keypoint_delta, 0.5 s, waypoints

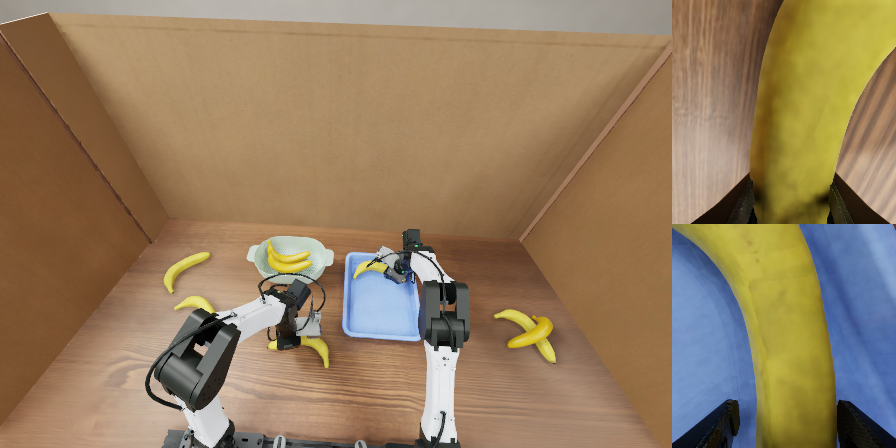R 220 873 586, -24 90 37, 54 -19 82, 49. L -123 875 330, 3 100 1, 18 1 -98, 32. Camera 901, 1 72 69, 100 -2 0

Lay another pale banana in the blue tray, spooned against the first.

R506443461453469533463456544 L502434546577479517590485455
